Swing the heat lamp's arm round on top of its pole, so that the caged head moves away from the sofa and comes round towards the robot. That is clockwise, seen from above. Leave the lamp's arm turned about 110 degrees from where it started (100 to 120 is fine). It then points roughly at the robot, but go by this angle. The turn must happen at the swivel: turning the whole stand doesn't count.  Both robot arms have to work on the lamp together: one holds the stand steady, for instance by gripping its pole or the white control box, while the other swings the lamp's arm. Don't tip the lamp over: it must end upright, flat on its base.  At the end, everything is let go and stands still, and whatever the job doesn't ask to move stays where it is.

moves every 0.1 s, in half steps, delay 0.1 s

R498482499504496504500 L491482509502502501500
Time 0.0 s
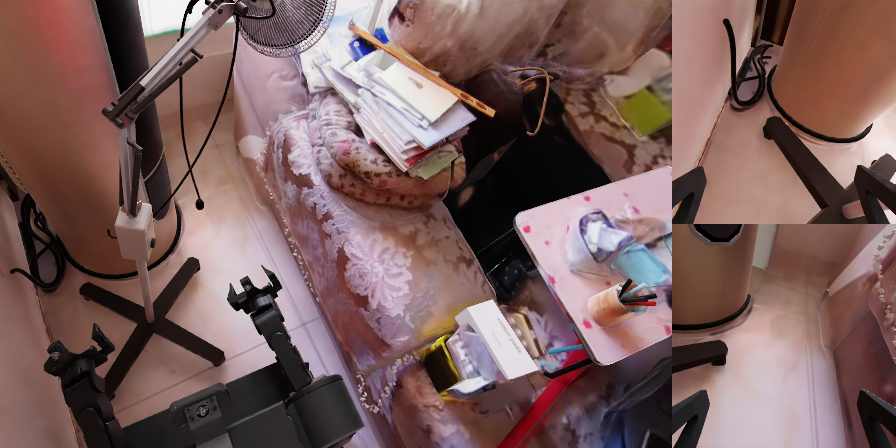C560 R502825377460537584581471551099e573819279 L401828326460540583581472552099e452823217

R495464497511492510500 L481462515503504504500
R493440496516490517500 L488450521506504505500
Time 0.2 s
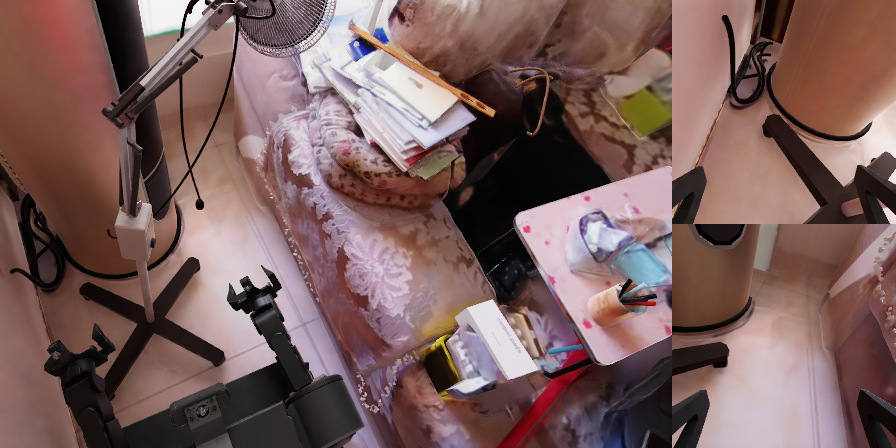C560 R501824377458534584581472552099e573819279 L401828327461541583581472552099e451823218

R497422496519488520500 L498452517509504509500
R502436496515492514500 L509466509508504506500
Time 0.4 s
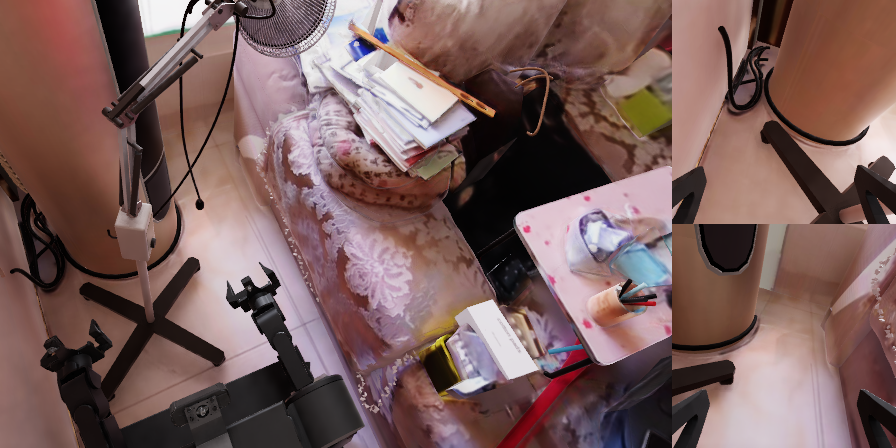C560 R500818377452526584581476554099e574819279 L399825328462540584582472550099e450823220

R502438496515492514500 L517468511507506508500
R495430493516488521500 L521460512507508508500
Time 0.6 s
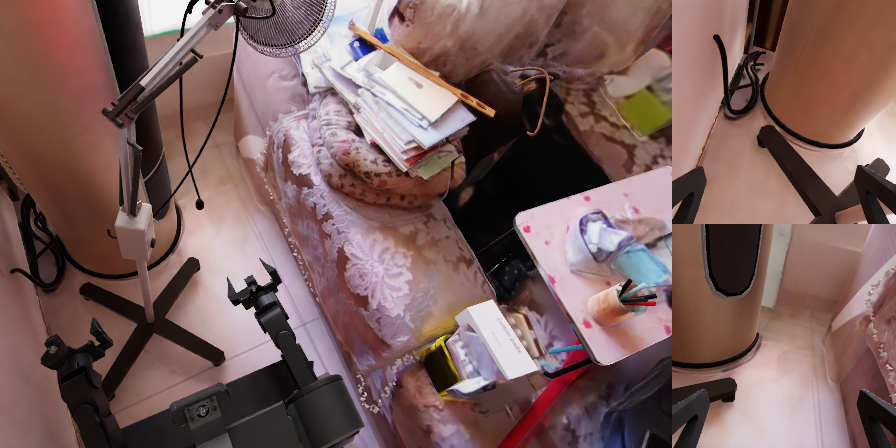C560 R500812376448519583581478555099e576819280 L401823329463538585583472549099e449823220

R498438495517492515500 L522462511508508506500e487498498
R498426495518492518500 L523452511509508509500e487498498
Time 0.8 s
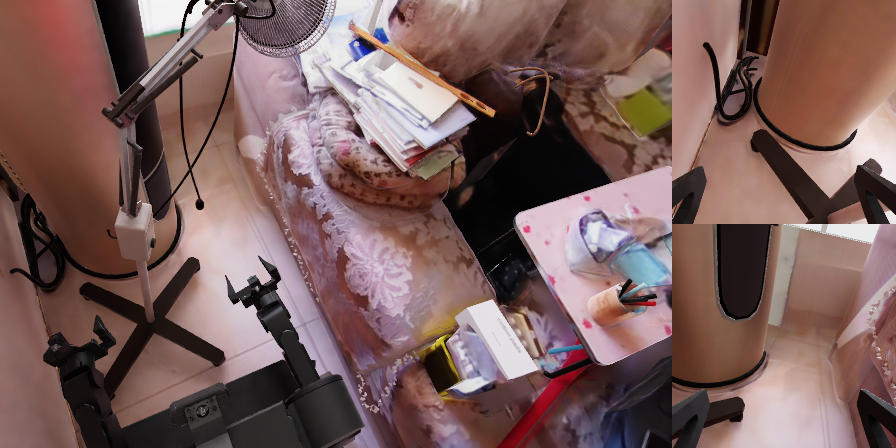C560 R499806376444511582580481557099e576818280 L403820331465535587585473546099e449823220

R492412494519488525500 L531446513510512512500
R494394495523486529500 L541432516513514515500
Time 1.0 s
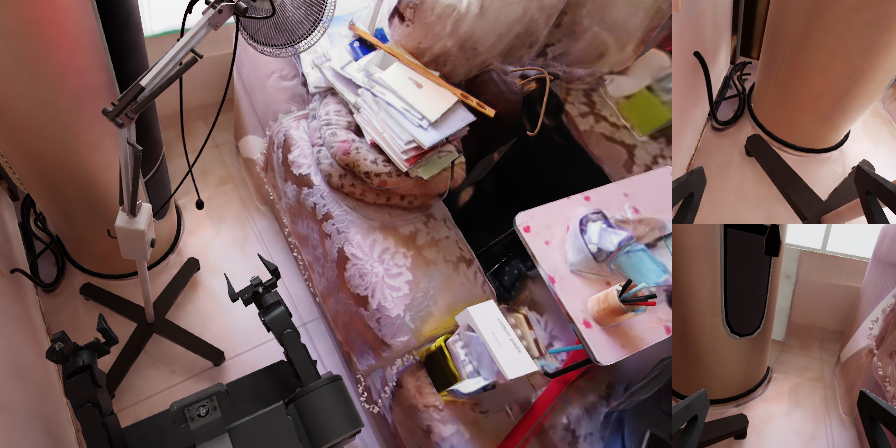C560 R498798375440499580579486560099e577818281 L406815332467532589587474541099e448823220

R493390496523486529500 L544430515514514516500
R492392494522486528500 L546426511516514517500
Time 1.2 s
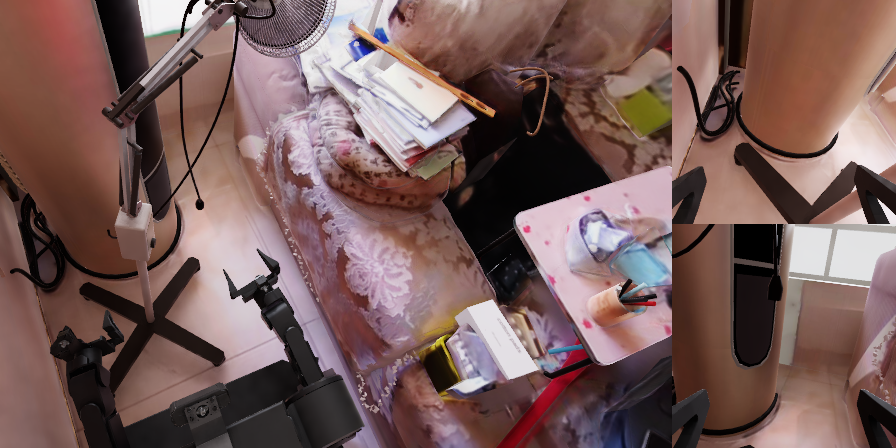C560 R497790375437490577578490562099e577818282 L410811333470528591589475537099e448823220

R490392493522486528500 L547426508515514519500
R493392492522486528500 L553424506515514519500
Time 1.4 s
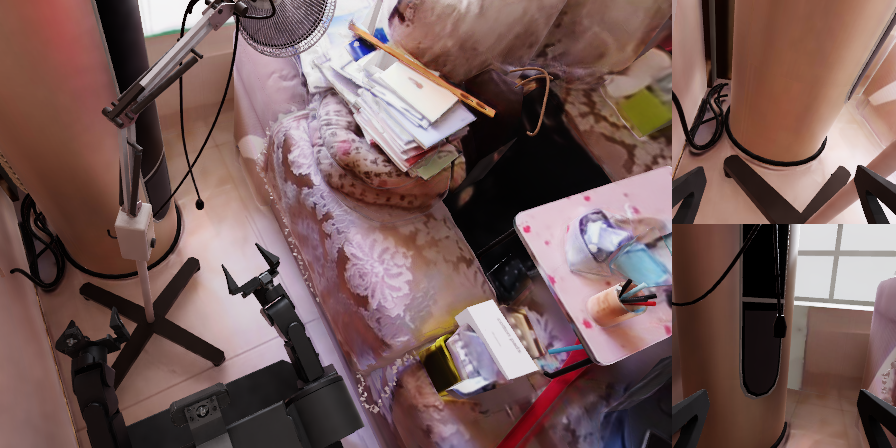C560 R496780374435478573575494565099e576818285 L415805335474523594592478531099e448823220

R493390492521484530500 L554426504515514519500
R492390489522484528500 L554428500515514519500
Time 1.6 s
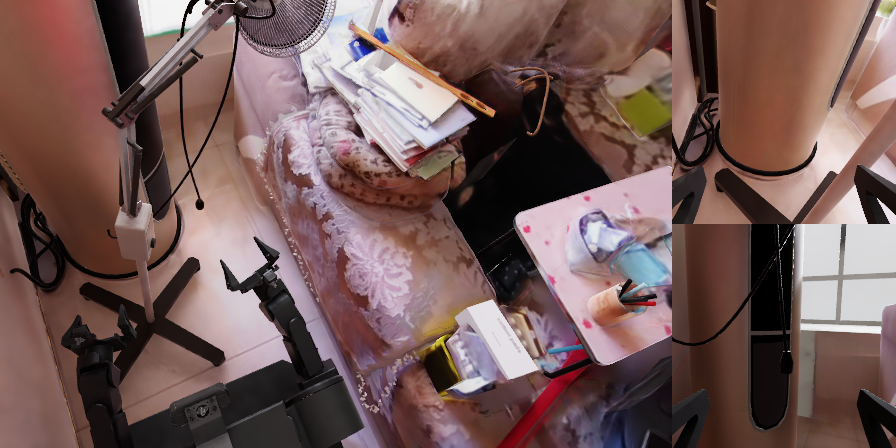C560 R495770373435466567572499569099e574818289 L420799335477517596595482526099e447823221

R492390489522484528500 L555430498515514519500
R493400488519484525500 L546438496514512516500
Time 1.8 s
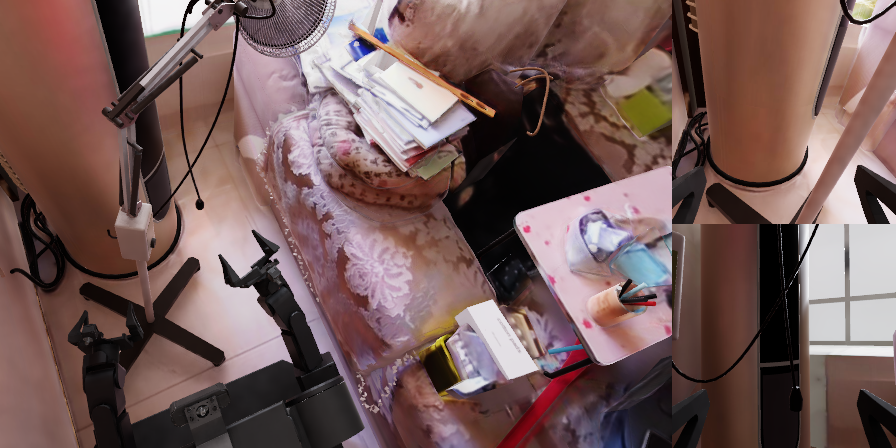C560 R494760373435455561568502574099e572818293 L425793336481512598597486520099e447823221

R494410490518486522500 L538446494513510515500
R496424489515488519500 L530456493509506513500
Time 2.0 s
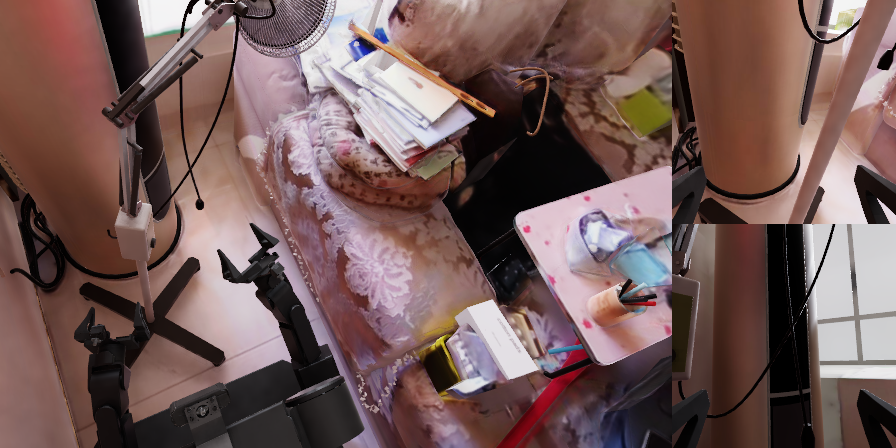C560 R493751372436445554563503577099e569817298 L430788336485507599598489515099e447823221

R495426491514490516500 L530458493510506512500
R494424490515488519500 L532458494510506512500
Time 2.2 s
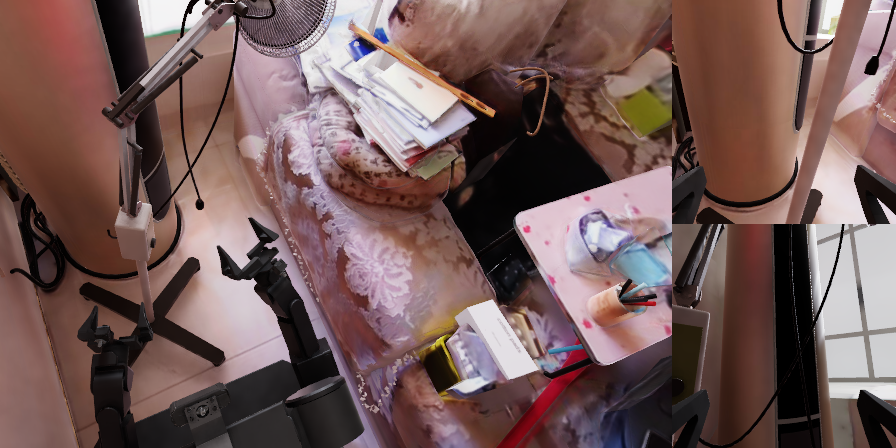C560 R493744371438439549560503580099e567816302 L433785335487505599599492513099e447823221

R495424488515488519500 L530462493510506512500
R494428490514488516500 L528464494509506509500
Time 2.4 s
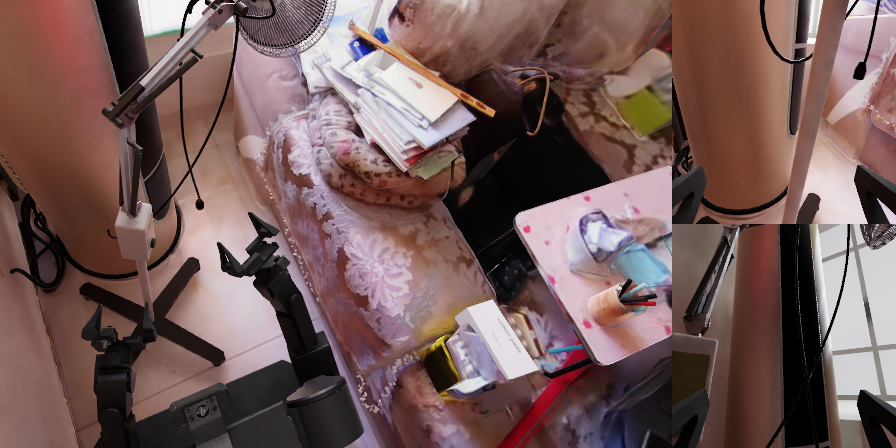C560 R493736370440432543556502583099e565815306 L436782335489502599599495511099e447823222

R491432491514488516500 L524468492507504508500
R489436495514490516500 L520470492507504508500
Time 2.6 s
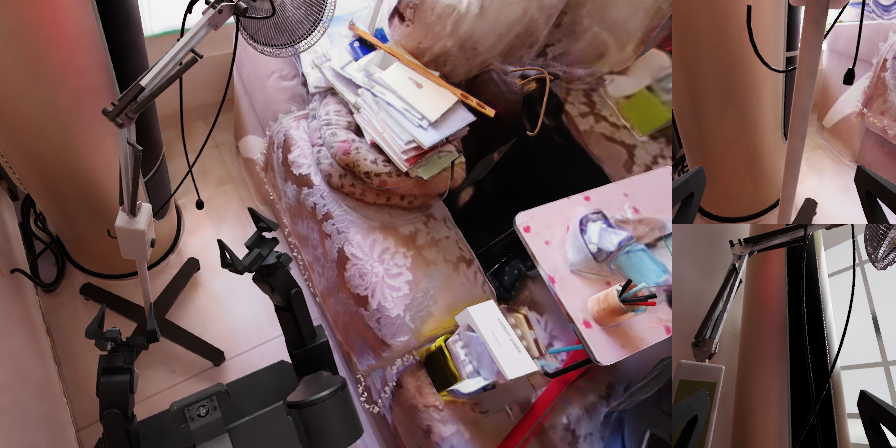C560 R493726368444425535552501585099e562814312 L439779334492499600600498508099e447823222

R488460496508492511500 L514476494505504507500
R490472497505494507500 L512480495505502507500
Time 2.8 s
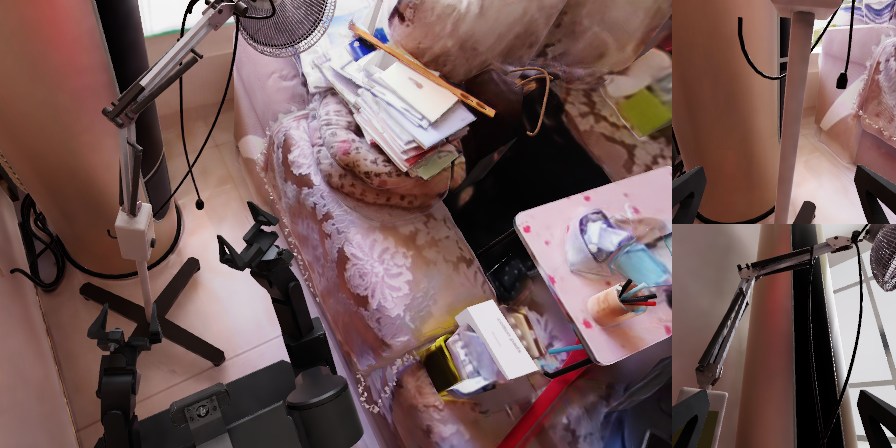C560 R492722368446422531551500586099e560813314 L440778334493498600600499507099e447823222

R493472496505494507500 L512480495505502507500
R493468496507494508500 L512482495506502505500
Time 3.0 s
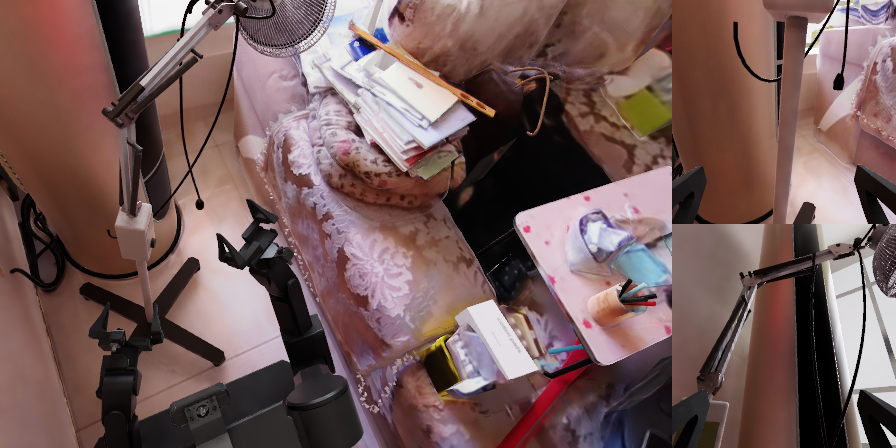C560 R492720368447420529549499587099e558812316 L441777334494497600600500506099e447823222

R493474496506494505500 L509482495504500504500
R491484500503496504500 L506486496502500505500
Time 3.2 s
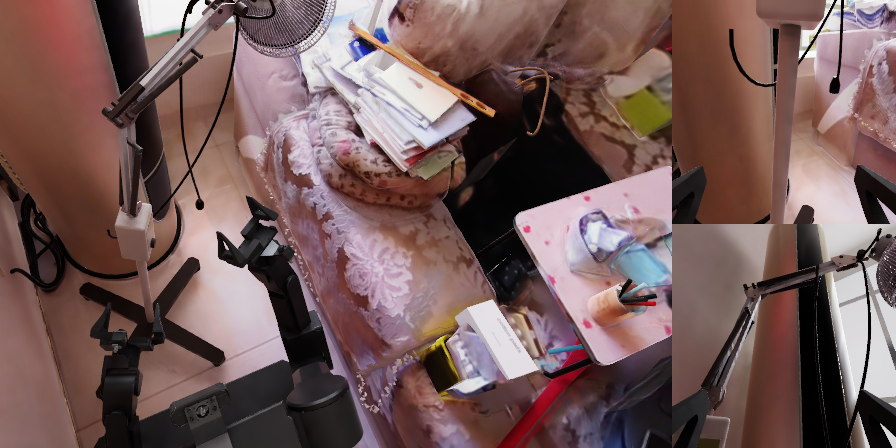C560 R492716367449418526548498588099e557811318 L442776334494496600600501506099e447823222

R491486500503496504500 L506486496e491500500
R490486497 L504486496504500504500
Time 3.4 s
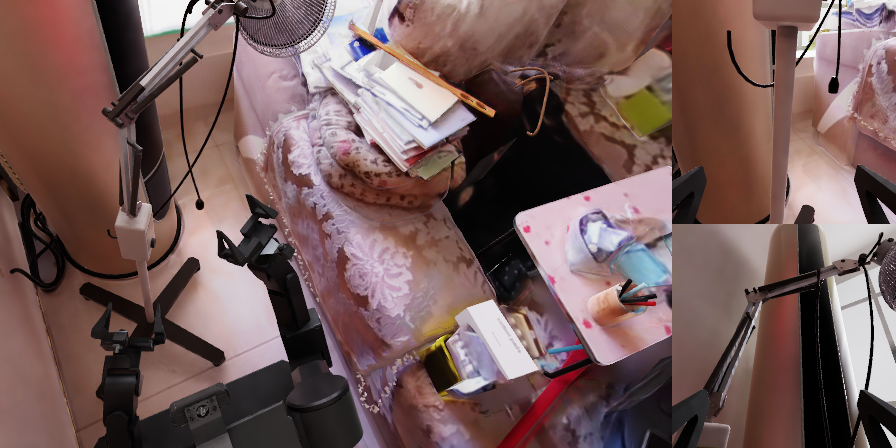C560 R492715367450417524547497588099e556810320 L443776334495496600600501505099e446823222

R492486498504496502500 L504486496504502506500
R493484496504496504500 L502486496504500504500
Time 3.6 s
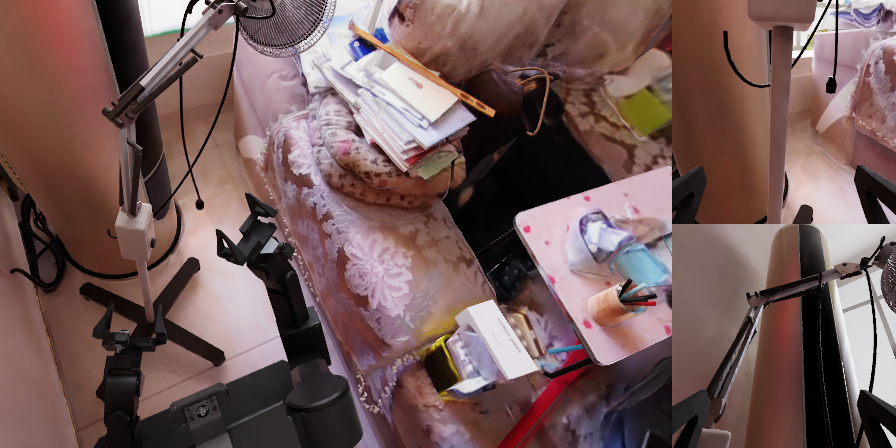C560 R492713366451416522546497589099e555810321 L443776333495496600600502505099e446823222

R493488501 L502484496
R493496501 L504486497
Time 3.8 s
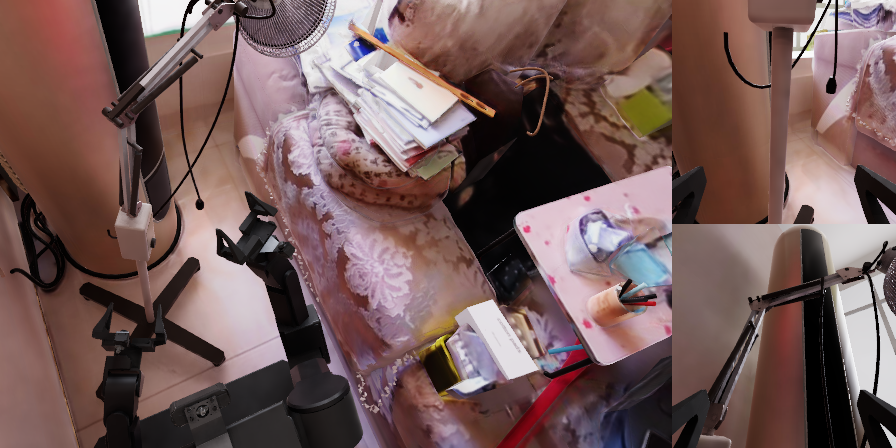C560 R492712366452415521546496589099e555809322 L443776333495496600600502505099e446823222

R494500499 L502488496
R494500499 L501488498
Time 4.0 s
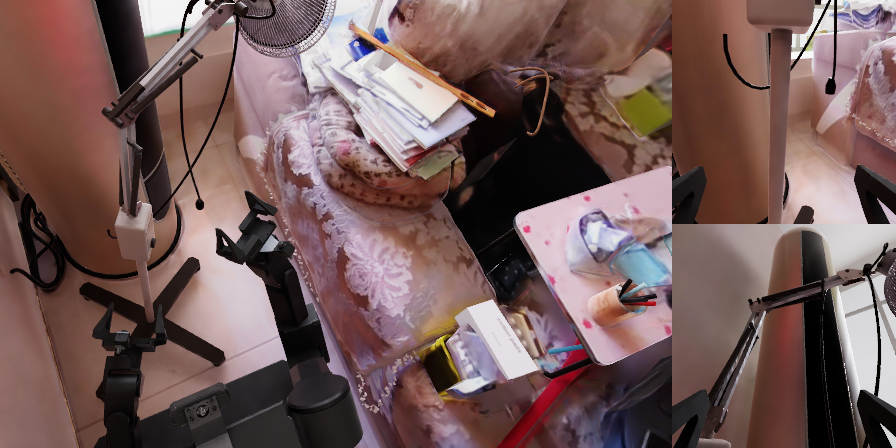C560 R492711366452415521546496589099e554809322 L443776333495496600600502505099e446823222

R494502499 L501488498
R494500499 L501488498
R494500499 L501488498
R494500499 L501488498
R494500499 L501490498
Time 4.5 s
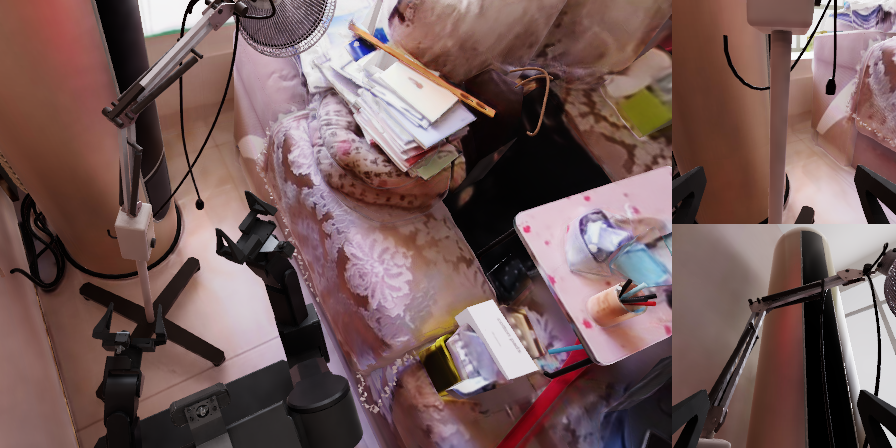C560 R492711366452415521546496589099e554809322 L443775333495495600600503505099e446823222

R494500499 L500494500
R494500499 L500496500
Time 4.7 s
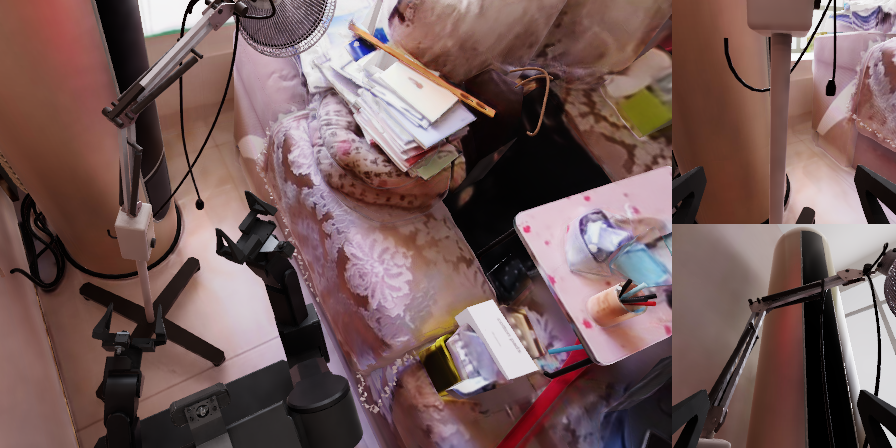C560 R492711366452415521546496589099e554809322 L443775333495495600600503505099e446823222

R496500500
hold
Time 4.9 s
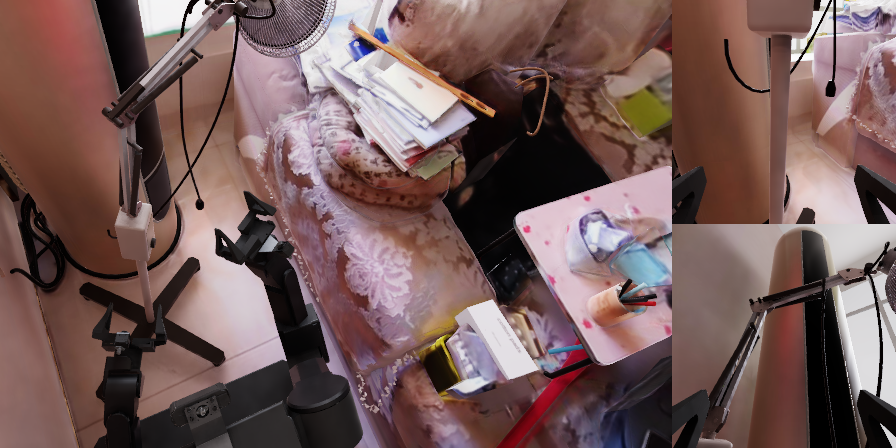C560 R491711366452415521545496589099e554809322 L443775333495495600600503505099e446823222

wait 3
L505496503
L513496506
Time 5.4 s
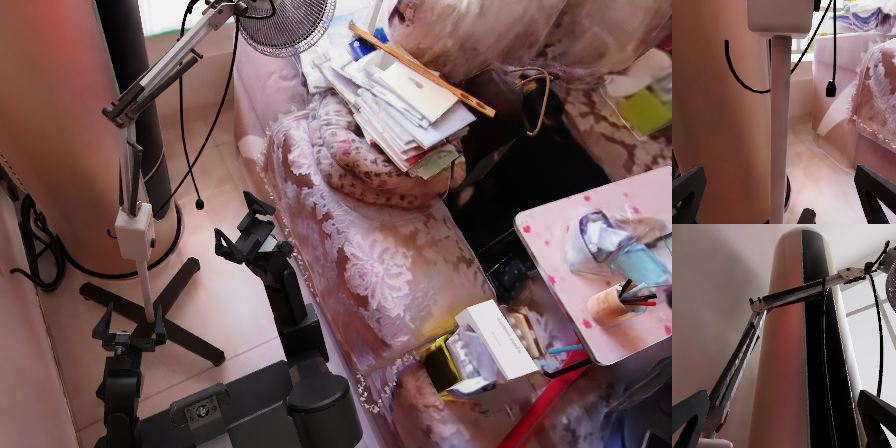C560 R491711366452415521545496589099e554809322 L443774333495494600600504505099e446823222

L505468545
L493440581
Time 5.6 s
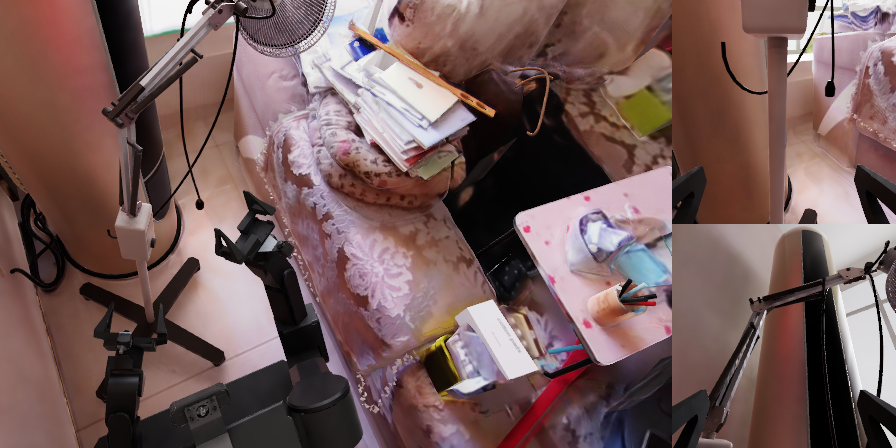C560 R491711366452415521545496589099e554809322 L444773335495496600600505505099e445823228

L489440581506500501500e461490615
L496484554e465488557
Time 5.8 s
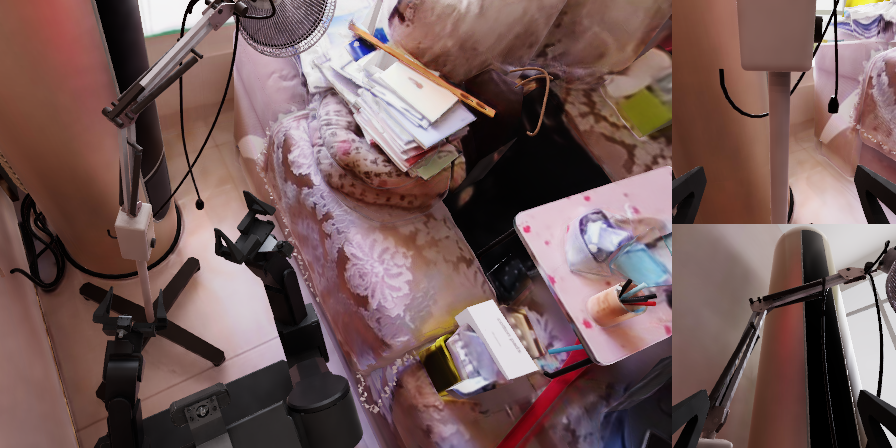C560 R491711366452415521545496589099e554809322 L443764342494491599600505506099e443823236

L504524533495504502500
L496520527
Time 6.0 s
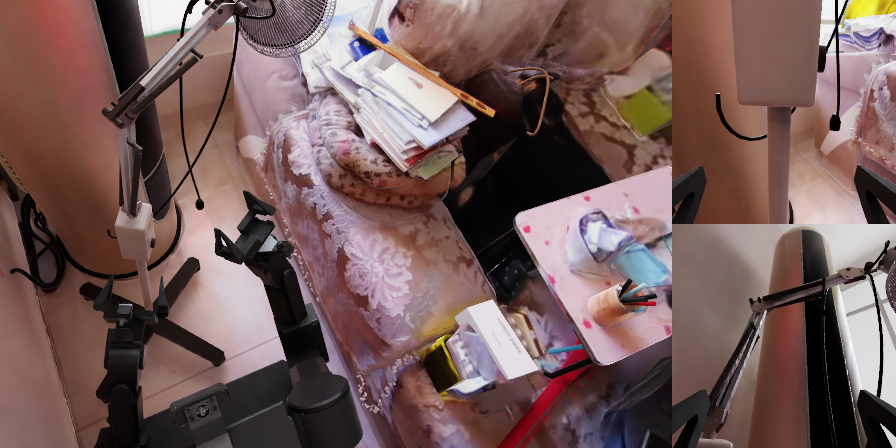C560 R491711366452415521545496589099e554809322 L444763346495490599600505505099e441822242

L495508524
L497508516
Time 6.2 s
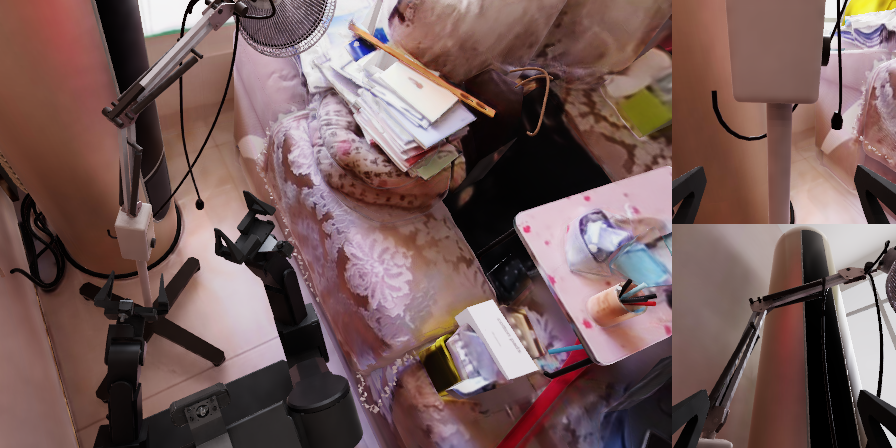C560 R491711366452415521545496589099e554809322 L443763348495490599600506505099e440821243

L498512517498500499500e479494507
L499516520e477494506
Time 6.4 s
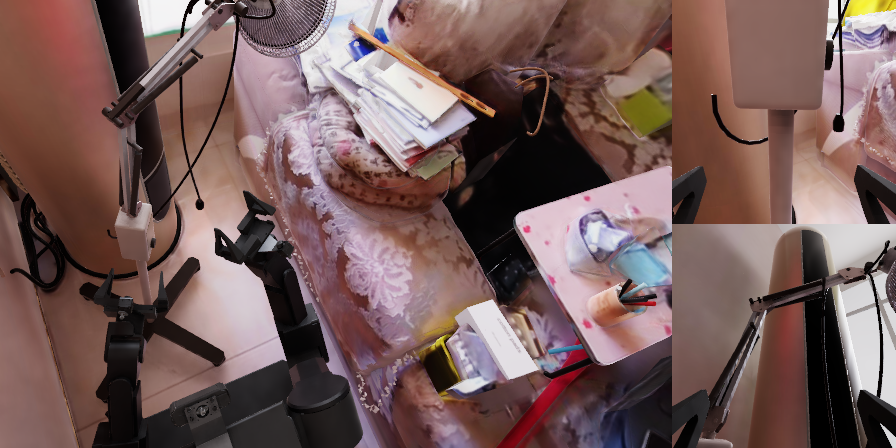C560 R491711366452415521545496589099e554809322 L443762349495490599600506506099e439821245

L501520521
L497520521
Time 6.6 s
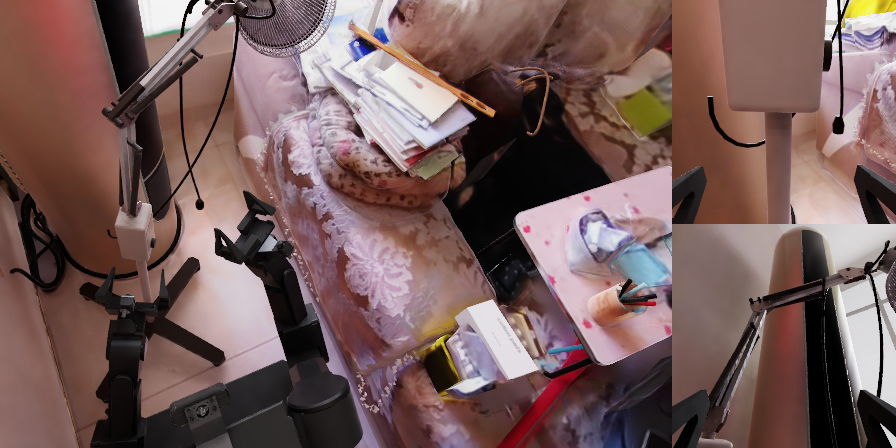C560 R491711366452415521545496589099e554809322 L443763351495489599600506506099e437820246

L499516515
L499512511
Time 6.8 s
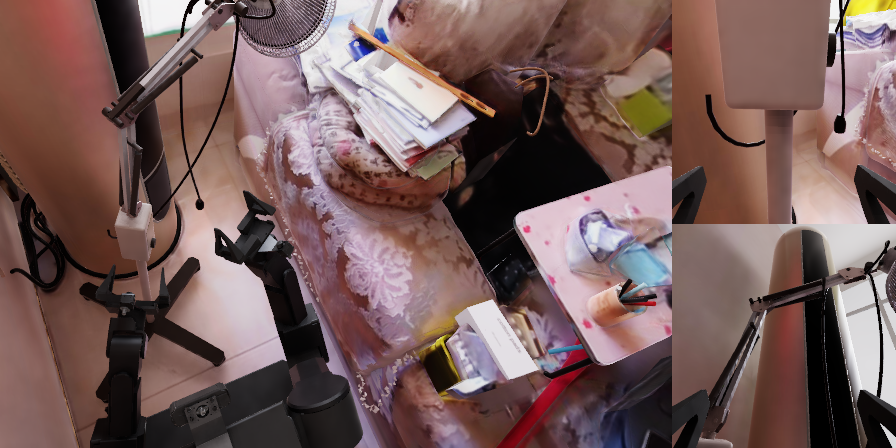C560 R491711366452415521545496589099e554809322 L443763351495490599600507506099e437820246

L499510506
L499512506
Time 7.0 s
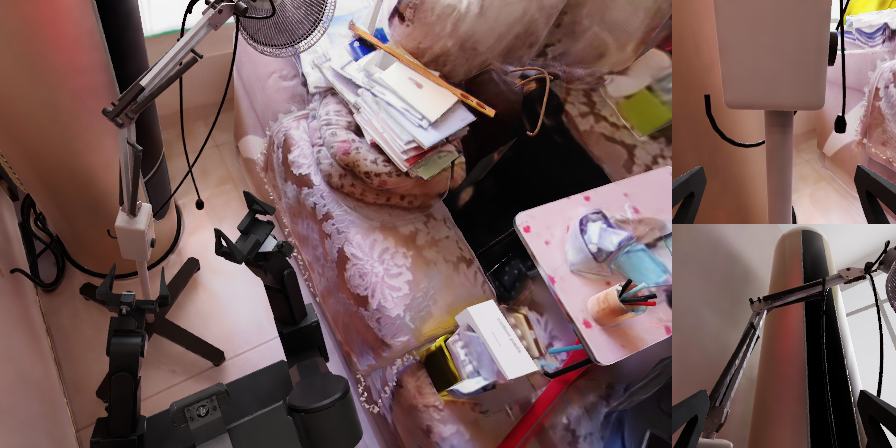C560 R491711366452415521545496589099e554809322 L443763352495490599600507505099e436820246

L499512506
L500510504
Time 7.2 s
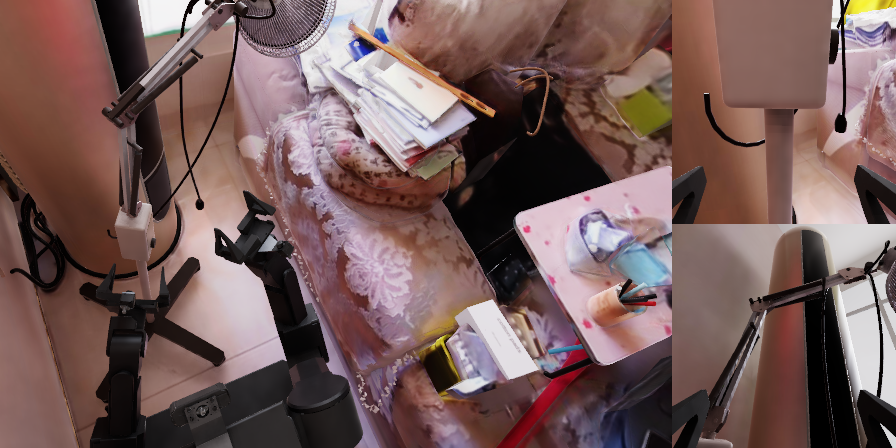C560 R491711366452415521545496589099e554809322 L443764352495490599600507506099e436820246

L501506503
L501508503
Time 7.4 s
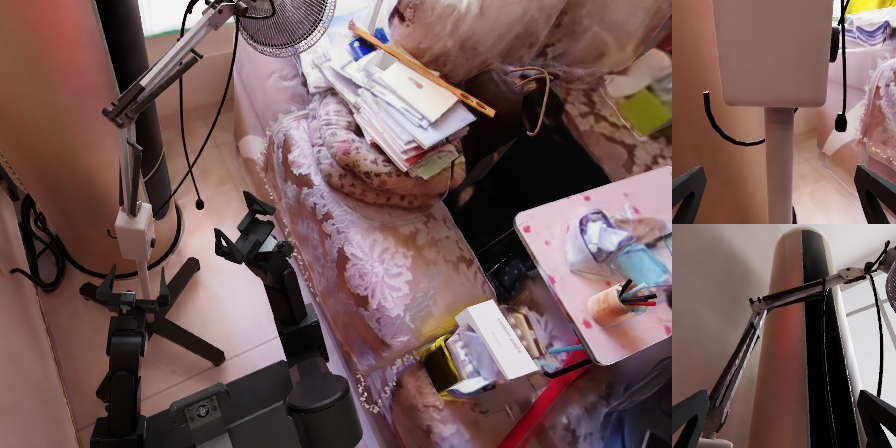C560 R491711366452415521545496589099e554809322 L443764352495490599600506505099e436820246

L501506503
L499506502
L499506502
L499504502
L499506502
L499504502
L499504502
L499506502
L499504502
L499504502
L501504503
L499504502
L499504502
L499506502
L499504502
L499504502
L499504502
R495492502496494503477 L499504502
R489484504494488504477 L501504503
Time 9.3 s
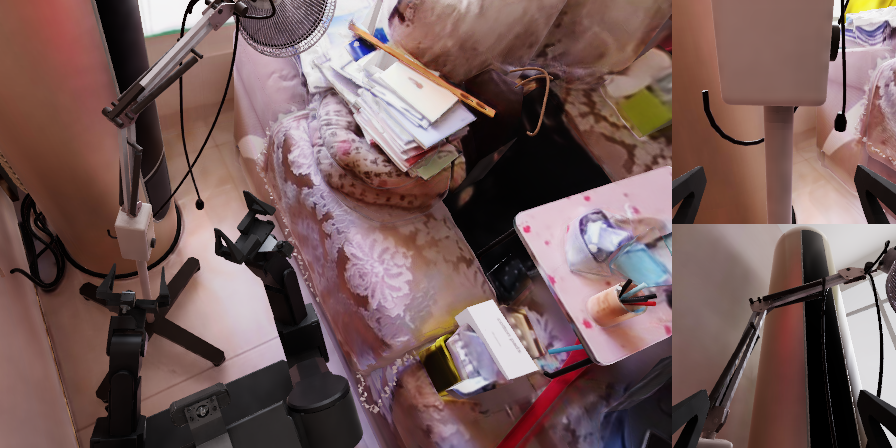C560 R491711366452415521544497590094e553809322 L443764352495490599600506505099e436820246

R479468507489480508487 L499504502
R472460511484472510500
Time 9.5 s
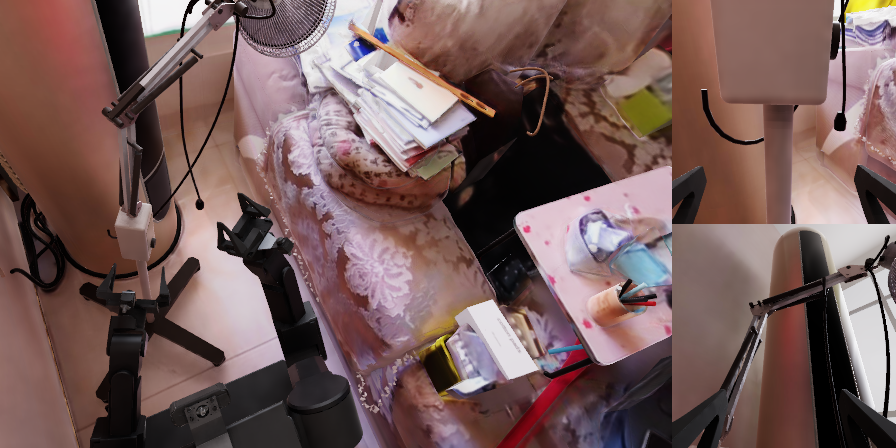C560 R490709367453414521539501592075e551808324 L443764352495491599600506505099e436820246

R469456509484470510500
R471458510484472510500
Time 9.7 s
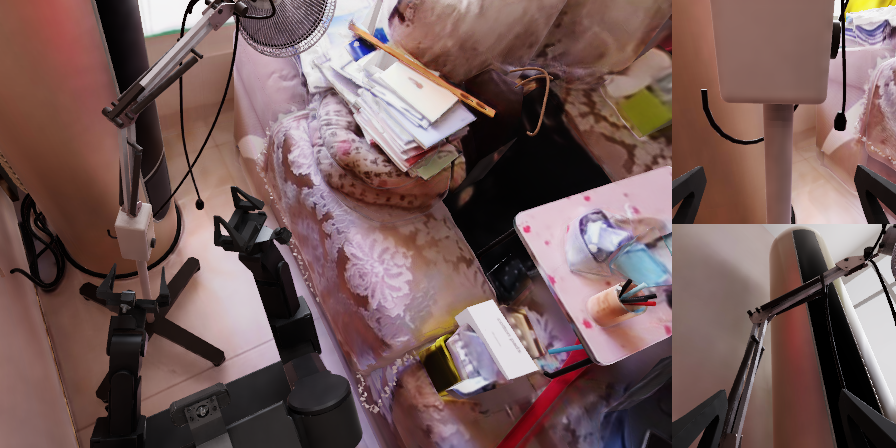C560 R487704368454414521528508596074e547806327 L443764352495491599600506505099e436820246

R470458512484472510500
R468456511484470510500
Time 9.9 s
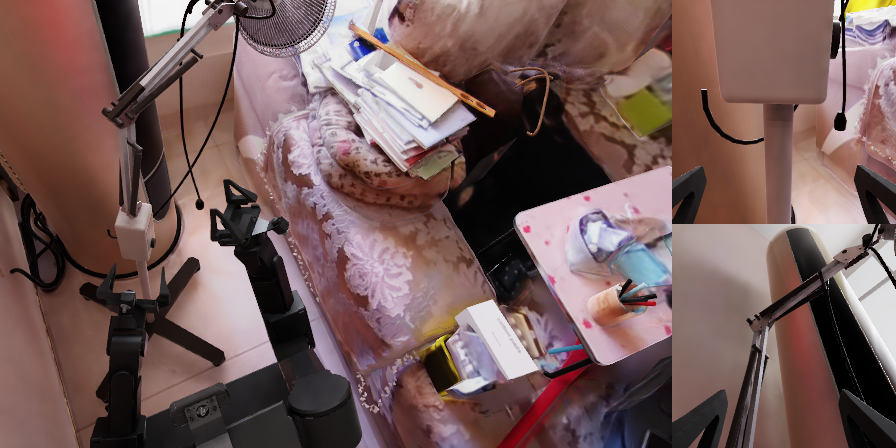C560 R483699369455413522514517598074e541803331 L443765352496491599600506505099e436820246

R470454512484470510500
R471456513486472511500
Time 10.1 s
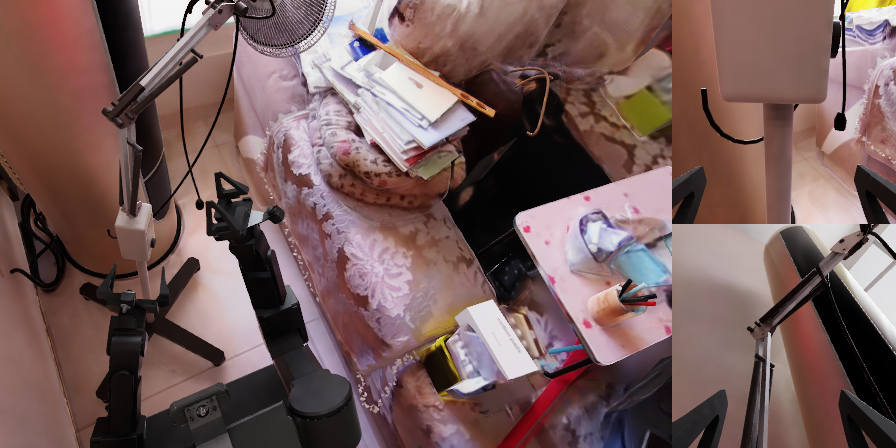C560 R481695370456413522505522597074e537801332 L443765352496491599600506505099e436820246

R470456512486472511500
R469456514485470508500
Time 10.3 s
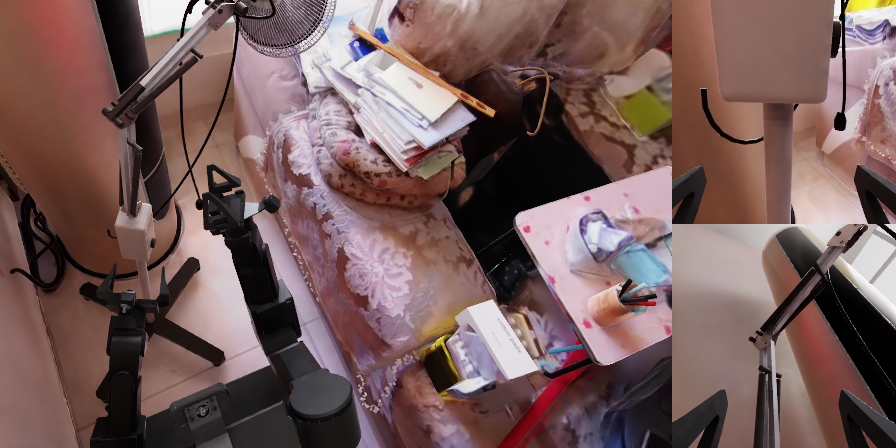C560 R479691371458412522493527596074e531798335 L443765352496491599600506505099e436820246

R470452512485470508500
R471452513484472510500
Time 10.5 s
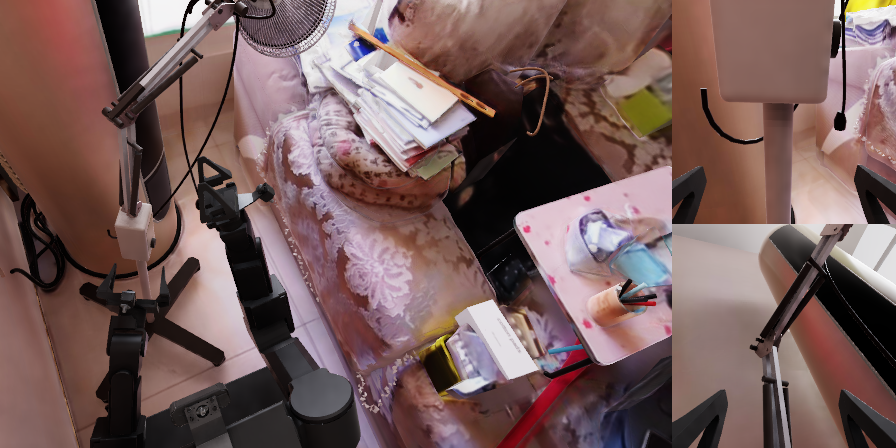C560 R475686372458412522481532593074e526795337 L443765352496491599600506505099e436820246

R471450513486470511500e471456528
R472450515486470511500e480454532
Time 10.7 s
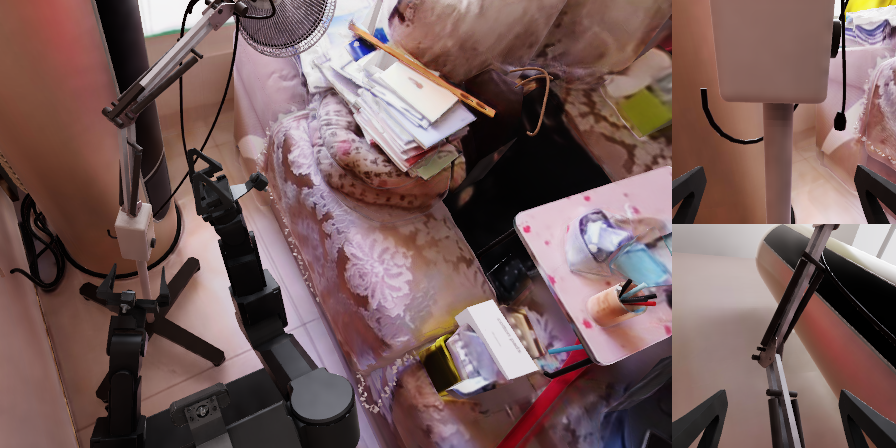C560 R472681373459411522468537587074e522791339 L443765352496491599600506505099e436820246

R468450515487472505500
R473450518486472506500
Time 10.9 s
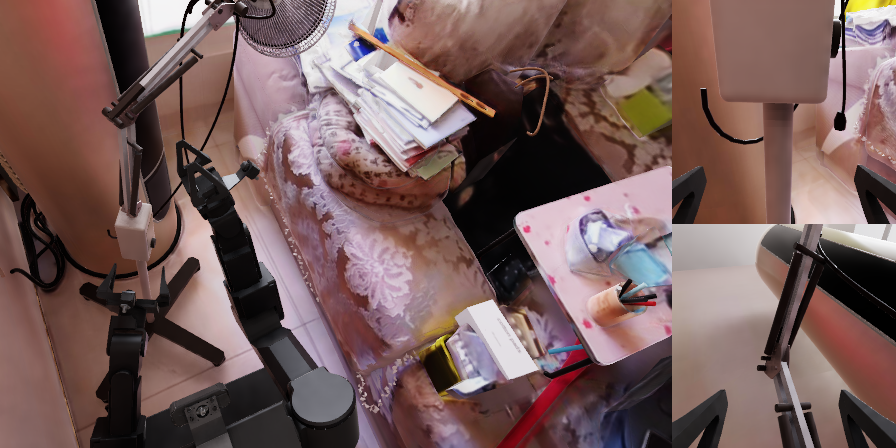C560 R469676374459411522457540581074e519786342 L443765352496491599600506505099e436820246

R473446518486470511500
R472444520484470510500e476444526
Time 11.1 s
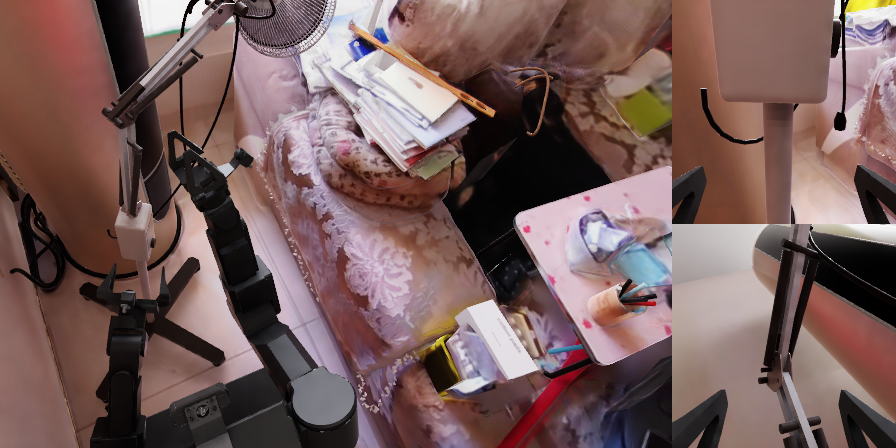C560 R466670375459411522447542574074e515782344 L443765352496491599600506505099e436820246

R479454521486476506500e495448529
R478464514493484501500
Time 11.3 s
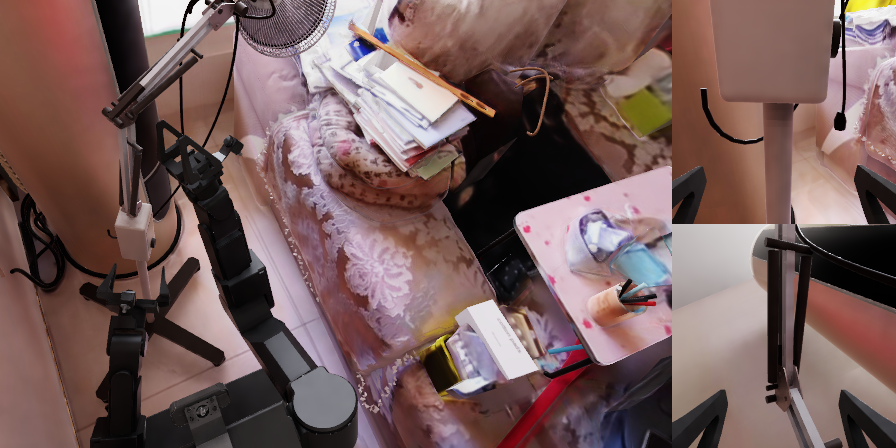C560 R463665376461411522436544563074e512776345 L443765352496491599600506505099e436820246

R489476517493490501500
R492482516495492502500e509474518
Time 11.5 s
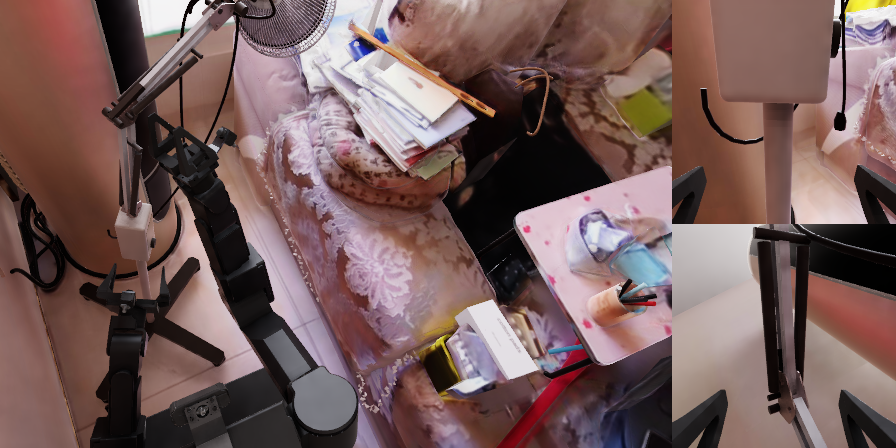C560 R461661377460411521433545559074e511773347 L443765352496491599600506505099e436820246

R500490509496496503500e515484514
R496498504
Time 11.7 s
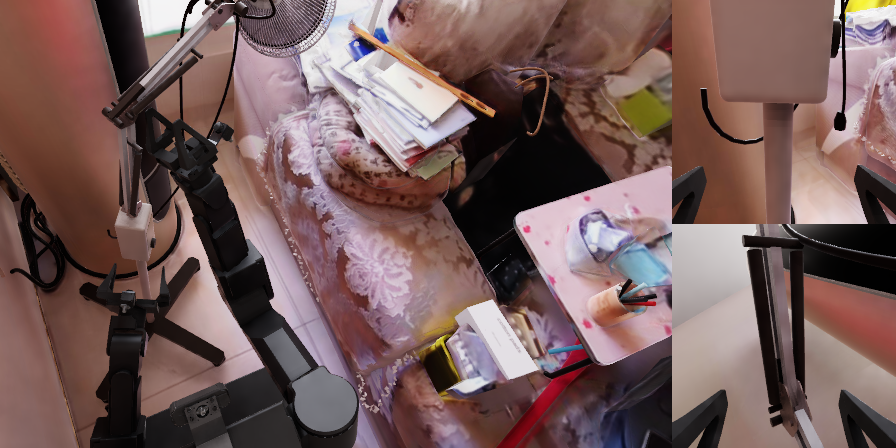C560 R460659377461411522429545555074e511771348 L443765352496491599600506505099e436820246

R506504510
R506504510
